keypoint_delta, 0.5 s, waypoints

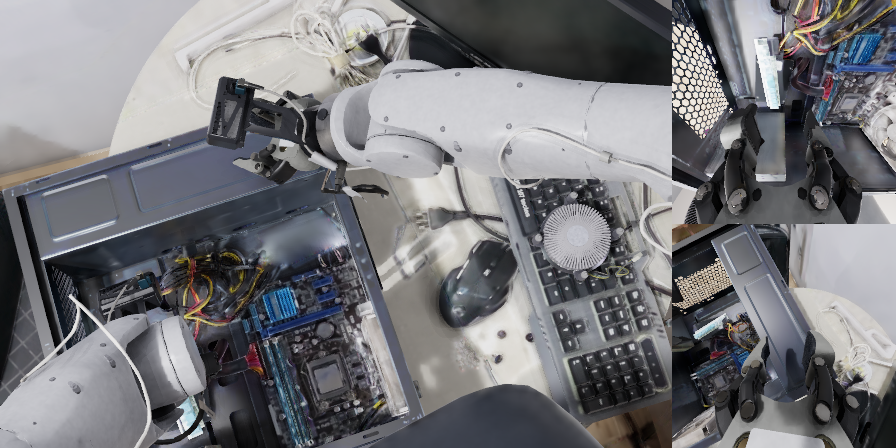R -104 1030 332, -73 68 12, 17 0 99, 47. L -183 1134 70, -2 100 3, 93 1 37, 56. Camera 1277, 0 97 22, 100 0 0

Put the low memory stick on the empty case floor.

R527472513486499428510497574 L491431497597474533474519502
